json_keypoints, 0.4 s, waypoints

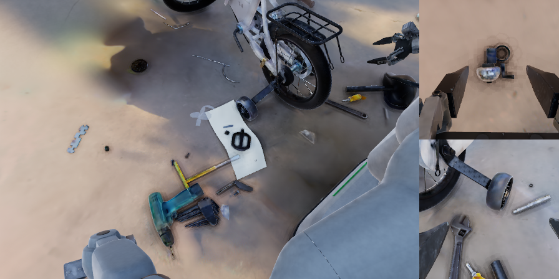R 288 -451 218, 73 31 -61, 38 -92 -2, 101. L 301 686 75, 10 26 -96, 93 -37 -1, 61. Camera 109 472 956, 35 -29 -89, -65 -76 0
{"right": {"points": [200.4, -488.7, 290.9, 264.7, -395.3, 218.6, 310.8, -507.6, 216.5]}, "left": {"points": [289.7, 654.4, 190.4, 338.9, 670.7, 74.9, 263.7, 700.4, 75.3]}}

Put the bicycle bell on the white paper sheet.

{"left": {"points": [297.0, 665.5, 137.3, 346.2, 683.7, 21.9, 269.0, 710.8, 22.3]}}
